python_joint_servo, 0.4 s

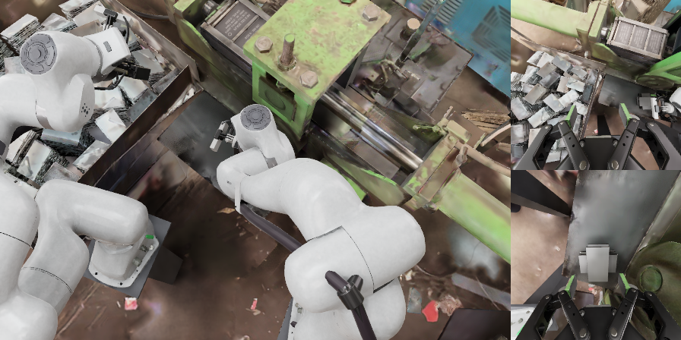R joints 60 2 -14 -146 2 148 -45, 308 28 103, -1 2 -100, 100 2 -1, 88. L joints 5 -63 7 -161 0 125 10, 347 363 389, 47 -2 -88, 1 -100 3, 88. Camera -65 -118 1379, 27 10 -96, 36 -93 0
right.servo_j([1.055, 0.034, -0.237, -2.555, 0.036, 2.587, -0.784])
right.gripper.move(0.088)
left.servo_j([0.095, -1.096, 0.116, -2.804, 0.007, 2.187, 0.166])
left.gripper.move(0.088)

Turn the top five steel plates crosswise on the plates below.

right.servo_j([1.037, -0.138, -0.231, -2.689, -0.075, 2.542, -0.692])
